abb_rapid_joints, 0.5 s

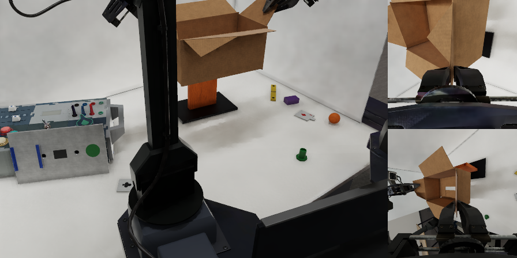R joints 9 -10 14 39 66 5, 356 -115 351, 24 64 -73, -1 -75 -66, 2. L joints 4 -2 7 -45 75 7, 401 177 348, 24 -67 -70, 2 72 -69, 2. Camera -395 415 586, 76 -33 -56, -39 -92 0
T_ROB_R: MoveAbsJ [8.8,-9.9,13.7,39.3,66.5,4.9], vmax, fine, tool0;
T_ROB_R: g_MoveTo 2.3;
T_ROB_L: MoveAbsJ [3.8,-2.2,6.6,-45.4,74.7,6.7], vmax, fine, tool0;
T_ROB_L: g_MoveTo 2.4;

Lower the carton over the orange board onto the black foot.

T_ROB_R: MoveAbsJ [4.2,3.4,-3.4,40.0,72.0,2.8], vmax, fine, tool0;
T_ROB_R: g_MoveTo 0.0;
T_ROB_L: MoveAbsJ [0.6,11.8,-13.1,-43.5,75.9,0.3], vmax, fine, tool0;
T_ROB_L: g_MoveTo 0.0;
